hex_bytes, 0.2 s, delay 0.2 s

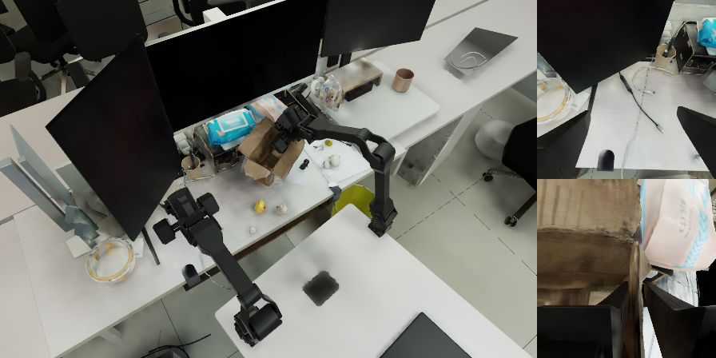R 60 1074 988, -40 68 61, 64 -27 72, 13. L -262 930 527, -45 66 60, 80 -2 61, 85. Camera 1230, 0 82 57, 100 0 0

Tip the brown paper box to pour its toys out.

7ED7F68357F37E881EFFF80080080080080080001E
